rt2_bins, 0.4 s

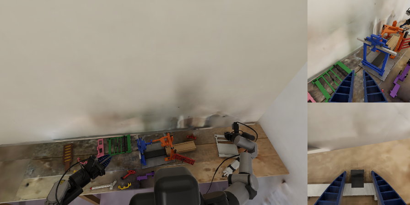R 531 -597 19, 68 -12 -72, -17 -99 1, 47. L 329 301 269, 67 -67 -32, -70 -71 0, 15. Camera -65 41 1203, 65 -4 -76, -9 -100 -3

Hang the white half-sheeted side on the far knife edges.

0 130 127 127 128 128 128 136 128 128 128 128 128 128 218
